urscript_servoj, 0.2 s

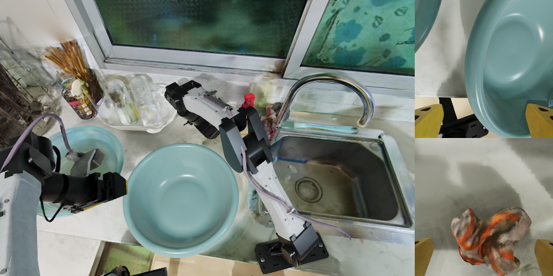R joints 25 146 128 -72 31 90, 479 -95 27, 22 -46 -86, -90 -43 0, 84. L joints 15 74 69 -86 26 17, 208 212 183, 11 -43 -90, -3 -90 43, 69. Camera -12 18 713, 53 -11 -84, -21 -98 0
servoj([0.4429, 2.5506, 2.2381, -1.2653, 0.5449, 1.5700]) # right
rq_move(27) # right
servoj([0.2696, 1.2989, 1.2023, -1.4942, 0.4612, 0.2913]) # left
rq_move(68) # left

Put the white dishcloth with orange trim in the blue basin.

servoj([0.4219, 2.5508, 2.1949, -1.2351, 0.5200, 1.5637]) # right
rq_move(26) # right
rq_move(71) # left
